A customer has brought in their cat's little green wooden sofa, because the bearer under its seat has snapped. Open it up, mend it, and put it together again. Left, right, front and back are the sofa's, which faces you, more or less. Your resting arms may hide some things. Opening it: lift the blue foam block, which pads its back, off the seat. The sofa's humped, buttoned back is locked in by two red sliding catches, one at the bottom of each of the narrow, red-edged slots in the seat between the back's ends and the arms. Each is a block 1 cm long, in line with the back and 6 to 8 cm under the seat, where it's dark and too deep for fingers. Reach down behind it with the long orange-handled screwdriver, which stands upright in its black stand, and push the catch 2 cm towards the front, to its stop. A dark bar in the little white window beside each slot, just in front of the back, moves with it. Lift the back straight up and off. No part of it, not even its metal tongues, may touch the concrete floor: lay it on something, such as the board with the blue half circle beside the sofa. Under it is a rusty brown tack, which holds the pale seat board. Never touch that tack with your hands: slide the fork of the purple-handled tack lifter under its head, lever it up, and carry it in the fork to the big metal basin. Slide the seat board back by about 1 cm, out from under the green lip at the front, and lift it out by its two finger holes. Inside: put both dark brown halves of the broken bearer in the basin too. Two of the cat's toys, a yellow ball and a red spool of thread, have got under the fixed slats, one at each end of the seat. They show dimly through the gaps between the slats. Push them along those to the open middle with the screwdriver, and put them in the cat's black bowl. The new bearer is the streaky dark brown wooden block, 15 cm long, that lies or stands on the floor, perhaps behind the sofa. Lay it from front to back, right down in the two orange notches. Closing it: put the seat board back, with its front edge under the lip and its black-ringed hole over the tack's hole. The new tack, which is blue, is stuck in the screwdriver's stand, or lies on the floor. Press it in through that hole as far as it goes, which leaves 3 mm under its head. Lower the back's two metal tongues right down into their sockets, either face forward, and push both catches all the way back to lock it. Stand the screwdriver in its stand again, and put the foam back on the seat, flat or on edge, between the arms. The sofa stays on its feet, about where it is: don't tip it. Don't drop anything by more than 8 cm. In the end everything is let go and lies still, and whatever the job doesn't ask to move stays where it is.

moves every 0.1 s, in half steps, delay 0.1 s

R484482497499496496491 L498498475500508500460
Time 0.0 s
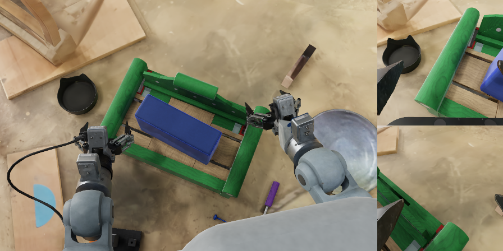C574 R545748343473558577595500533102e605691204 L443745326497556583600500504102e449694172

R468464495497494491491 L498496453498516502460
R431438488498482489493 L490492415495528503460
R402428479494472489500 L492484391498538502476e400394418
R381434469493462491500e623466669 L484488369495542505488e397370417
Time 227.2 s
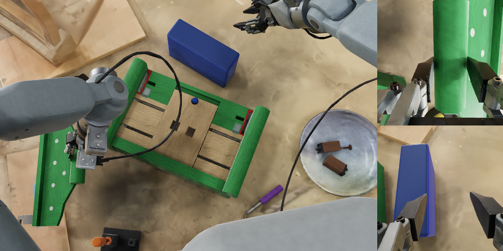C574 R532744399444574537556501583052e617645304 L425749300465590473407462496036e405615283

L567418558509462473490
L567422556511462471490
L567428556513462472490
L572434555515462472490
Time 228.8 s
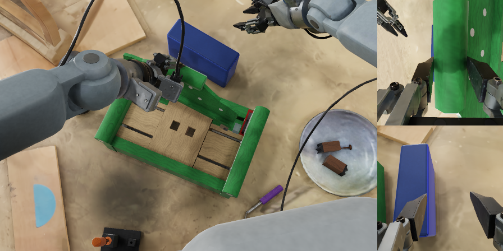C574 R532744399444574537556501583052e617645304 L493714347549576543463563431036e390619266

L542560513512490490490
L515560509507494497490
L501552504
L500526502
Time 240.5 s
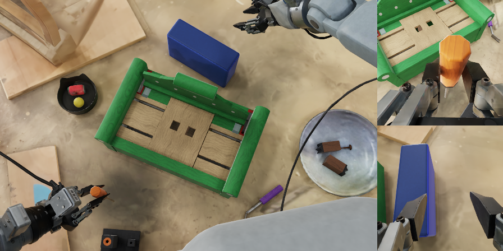C574 R532744399444574537556501583052e617645304 L450721280564565541554500416022e382608189

L522476644504516501490
L519474649504516499490
L519474649504516499490
L515476651502514500490
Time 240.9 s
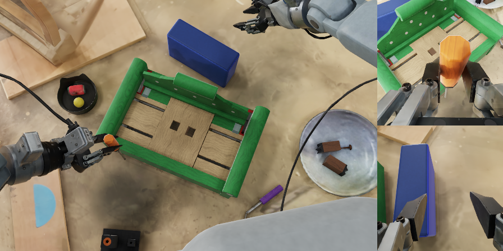C574 R532744399444574537556501583052e617645304 L457717308570564532542499409022e377626209

L515476649502514500490
L515476651504514501490
L515476651502514500490e540562635
L510492640502512500490e551558629
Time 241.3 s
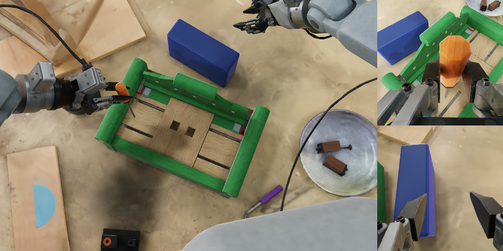C574 R532744399444574537556501583052e617645304 L463713336574564523530500405022e380640236

L506510633502508500490
L491550586
L485570550
L481578517
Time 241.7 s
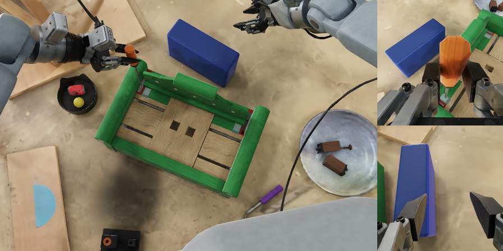C574 R532744399444574537556501583052e617645304 L465718357575563519523501403022e390649257

L490562508
L493530505
L496510501
hold
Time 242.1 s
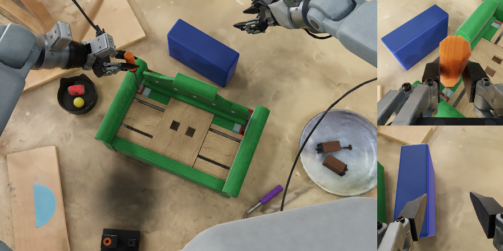C574 R532744399444574537556501583052e617645304 L464728359575564519524500403022e393653260

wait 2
L495508503
L491520507
L493526503
L498526500
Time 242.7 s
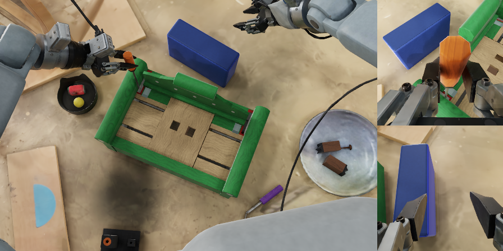C574 R532744399444574537556501583052e617645304 L463730360575564519524501403022e394654261

L500520498
L500518498
L500510500
L500506500
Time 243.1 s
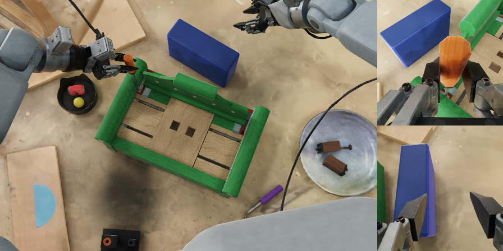C574 R532744399444574537556501583052e617645304 L462734360575564519524501403022e395655261

hold
hold
hold
L502520498
L502540498
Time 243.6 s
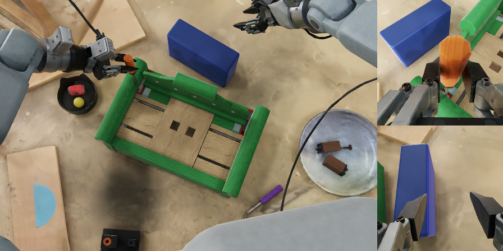C574 R532744399444574537556501583052e617645304 L462734360575564519524500403022e395655261

L501560496
L498566498
L498556500
L496544499
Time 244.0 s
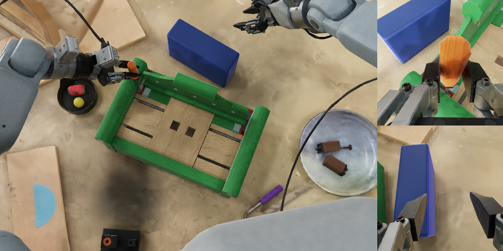C574 R532744399444574537556501583052e617645304 L463746360575564519524501403022e399660263

L496522501
L498508500
L505500509
L509498518
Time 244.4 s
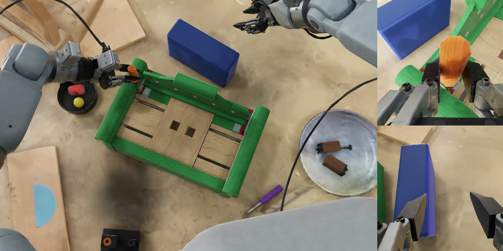C574 R532744399444574537556501583052e617645304 L463750360575564519524500403022e402662265

L512496526
L509496532
L509496530
L507496528
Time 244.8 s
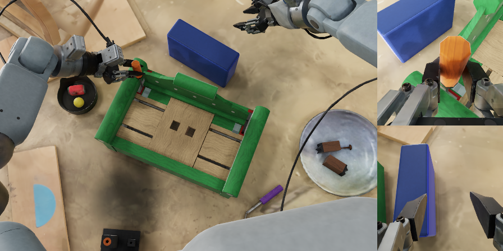C574 R532744399444574537556501583052e617645304 L465750364575564518524500403022e405662269

L503496519
L500494510
L498476502
L495462495
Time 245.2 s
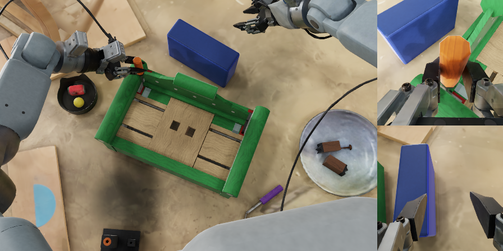C574 R532744399444574537556501583052e617645304 L466750366575564518524500403022e406662270

L491432480
L489412470
L495396473e449470453
L501394480e460474461
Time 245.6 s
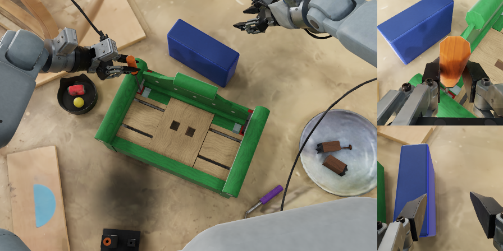C574 R532744399444574537556501583052e617645304 L463738361574565519525499403022e398657263

L547424461502508498490
L588460438502512500490
L624484428500520498490
L630496429498524500490
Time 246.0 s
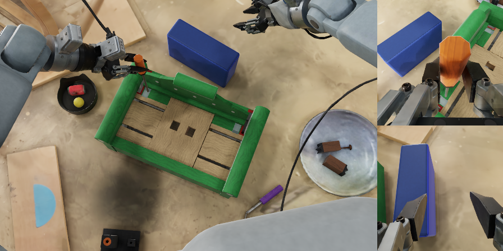C574 R532744399444574537556501583052e617645304 L473725353575564516520501402022e393654258

L633498438500522500490
L634496438500524498490e531534522
L631498435500524500490e538540525
L632494440500522498490
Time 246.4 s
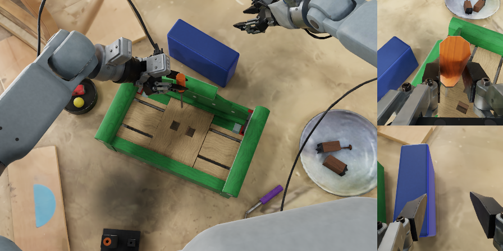C574 R532744399444574537556501583052e617645304 L499726341576565503504500400022e398659262

L630492441500522498490
L628498439498522500490
L621502444500520500490
L611504454500518500490
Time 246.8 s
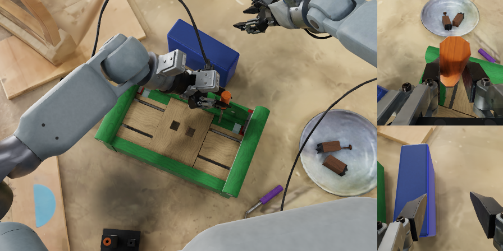C574 R532744399444574537556501583052e617645304 L526725329576564492489500401022e407665269

L577514477500510500490e550528525
L549522496e540526513
L518518503
L506506501
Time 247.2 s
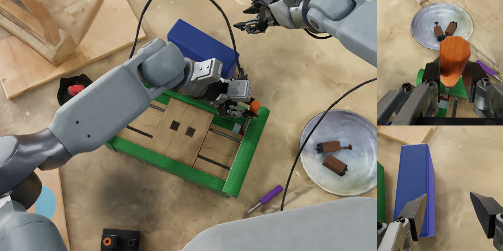C574 R532744399444574537556501583052e617645304 L540728324575564487483501402022e416669274

hold
hold
hold
L504510499
L509520497502502502490
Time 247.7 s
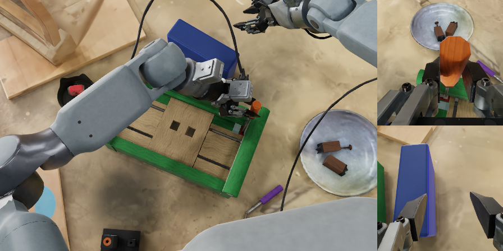C574 R532744399444574537556501583052e617645304 L541729325575564487483500401022e417669274

L507524495
L502520498
L498520500
L500516500
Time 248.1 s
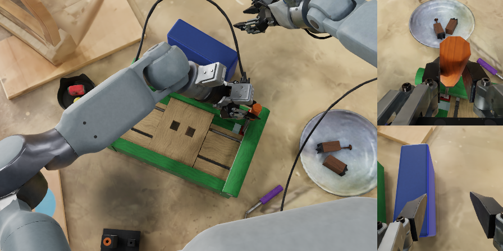C574 R532744399444574537556501583052e617645304 L541733325575565487482501402022e418670274

L502508498
hold
hold
hold
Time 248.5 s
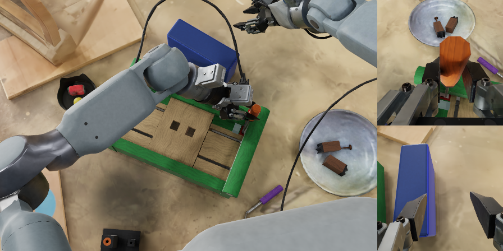C574 R532744399444574537556501583052e617645304 L541734324575565487482501402022e419671274

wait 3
R483508495500500500540 L500520500
R467518492500500500540 L500540500
R436532483500500500529 L496560499
R418540482500500500510 L496566501
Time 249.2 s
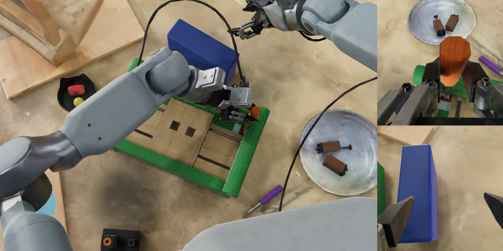C574 R528746399445574538556500583086e615647305 L542739324575565487482501402022e420673274

R409542476 L496556501
R418542482 L496542499
R445532490 L498520502
R463522494 L498506502
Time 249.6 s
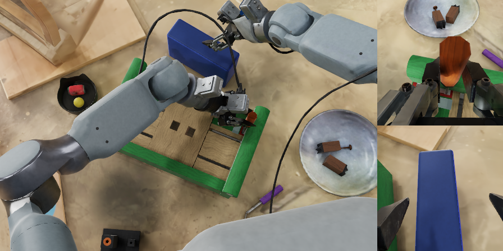C574 R510754395444574537556500583092e606653308 L541749324575565487482501402022e423675273

R486510500 L504500511
R498504500e499512496 L509498520
R504502503e501510494 L510496526
L509496532
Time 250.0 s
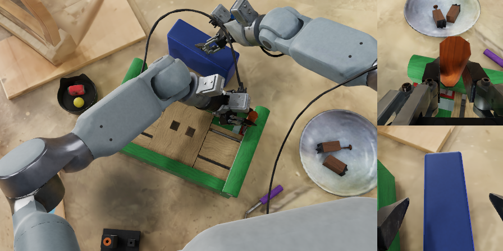C574 R507756394444574537556500583092e603656309 L542750326575565486482500402022e425676274

R504502501 L508496534
L509494532
L504494521
L500494512
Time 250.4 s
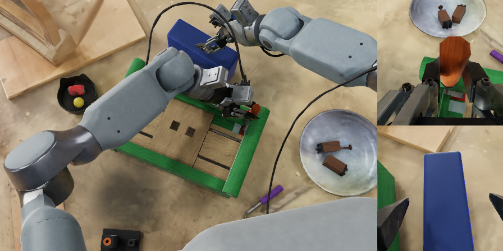C574 R507756394444574537556500583092e603656308 L544751330574565486482500402022e429675277

L495478503
L494462497
L489434482
L487414467
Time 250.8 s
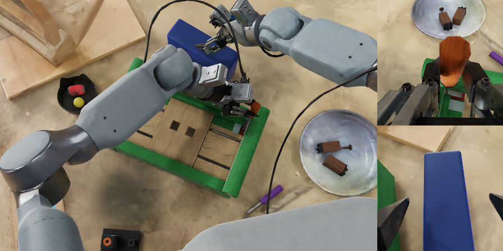C574 R507756394445574537556500583092e603656308 L543746330574566487483500402022e426674277

L489400468
L495396473
L478396474e458480485
L460398473e449476477
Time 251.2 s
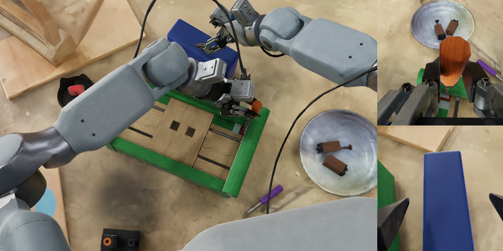C574 R507756394445574537556500583092e603656308 L541730325575565487483500401022e418669275

L431428454500496498490
L412458432500492500490
L399492414500490500490
L403500404500492498490
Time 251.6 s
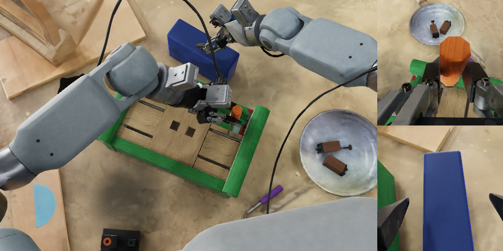C574 R507756394445574537556500583092e603656308 L524715315575565491487501401022e401664261

L401508402498492500490
L403508404498490500490
L401508406498490500490
L399510405498490500490
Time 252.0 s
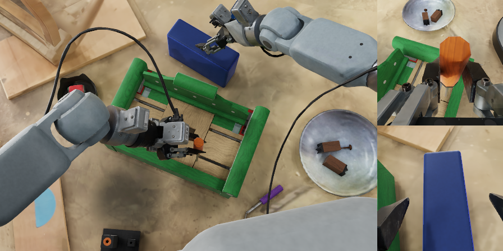C574 R507756394445574537556500583092e603656308 L503717298576565497495501400022e385654235

L398510407500488500490e462404366
L399510405498488502490e475388376
L401510404498490502490
L398512407498490500490
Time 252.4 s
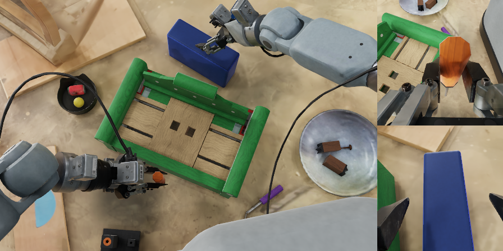C574 R507756394445574537556500583092e603656308 L481719280576565504504502400022e377633209

L397516405496488499490
L394518407496488501490
L390518408495488503490
L390520410495486503490
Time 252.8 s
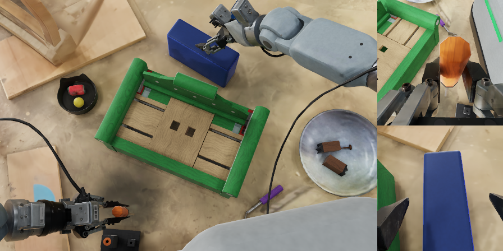C574 R507756394445574537556500583092e603656308 L460720263576564510512502401022e379608197

L411542426496488501490
L433564442496492501490
L465562468
L484554485
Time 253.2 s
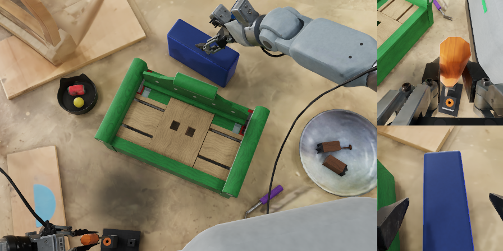C574 R507756394445574537556500583092e603656308 L444729250575565515518501402022e381601196

L499528496
L499510494
L499502496
L499502496
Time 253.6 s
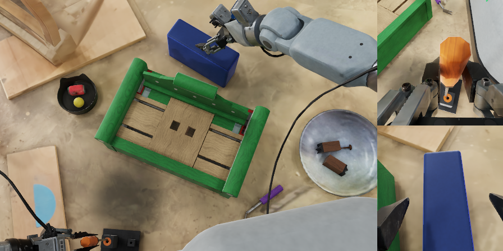C574 R507756394445574537556500583092e603656308 L443734249575565515519501402022e380605197

L499500496
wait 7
L500510498
L501520494
L501524496
L498520500
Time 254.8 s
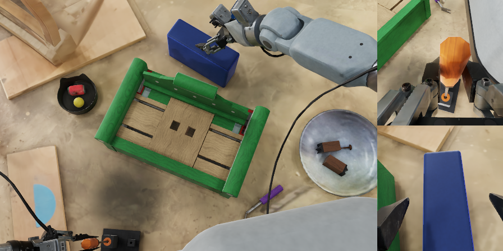C574 R507756394445574537556500583092e603656308 L443736248575565514518501402022e379606198

L497518504
L499516504
L500510502
L500506502
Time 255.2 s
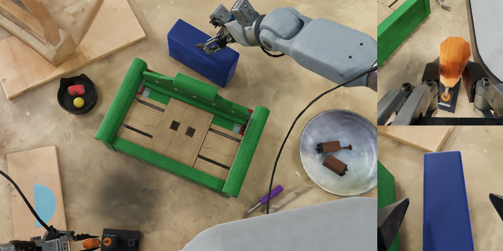C574 R507756394445574537556500583092e603656308 L443739248575565514518501402022e379609198

hold
hold
L500520500
L500540500
L500548500
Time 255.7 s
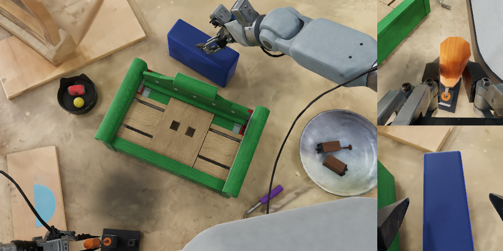C574 R507756394445574537556500583092e603656308 L443742248575565514518501402022e378611199

L498548500
L498544500
L498542502
L498534502
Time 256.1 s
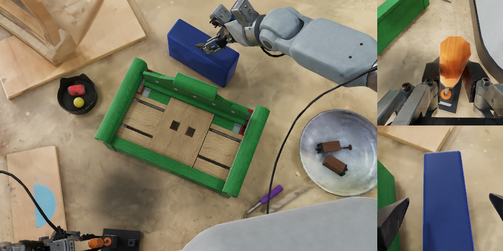C574 R507756394445574537556500583092e603656308 L444751248575565514518501402022e377619201

L498530500
L498516500
L498506500
hold
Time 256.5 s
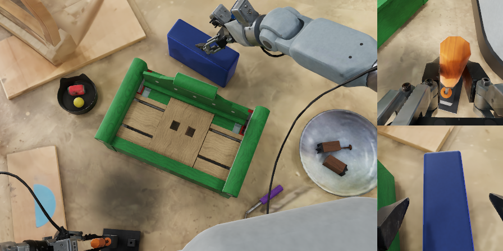C574 R507756394445574537556500583092e603656308 L444756248575565514518501402022e377623202

hold
L498502502500500502527
L498502502500500502527
L500500502500500500520
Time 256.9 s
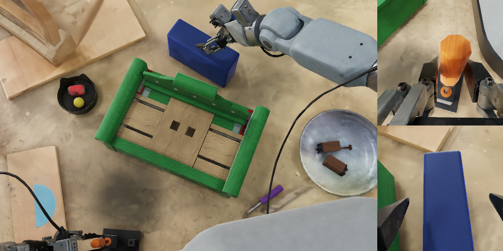C574 R507756394445574537556500583092e603656308 L443756248575565514519500402027e377623202

L500500502500500500505
hold
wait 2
R501516496 L496480501
R502534490 L492462501
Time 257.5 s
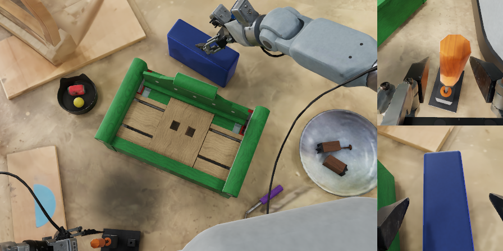C574 R507757394445574537556500583092e603657308 L443755248574565514518500402047e377622202

R500550486500498500500 L486438500
R498556487 L486424498
R501558494 L490434498
R502558498 L496452499
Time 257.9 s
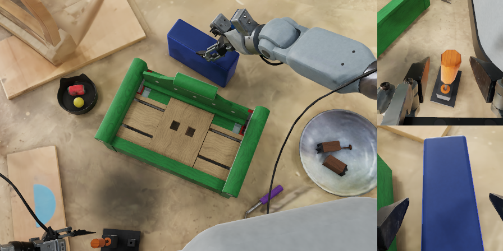C574 R507766392444574537555500583092e600661307 L440744247574566514519500402047e378612199

R502550500 L500474500
R502542500 L500490500
R502524500 L502496498
R500510500
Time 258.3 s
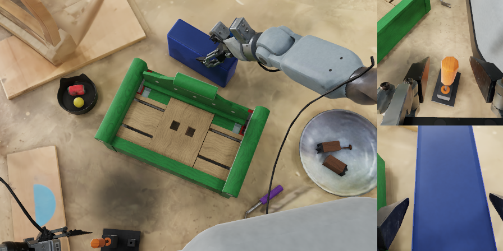C574 R508775392444574537556500583092e595665307 L440739247574565514519500402047e379608198

hold
R494498499
R494498499
R494500499
R496500499
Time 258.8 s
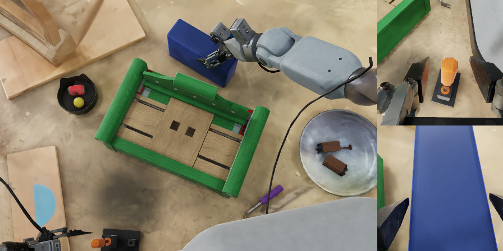C574 R508775392444574537556500583092e595666307 L440739247574565514519500402047e379608198

hold
hold
hold
R500500500500500498468 L492484499
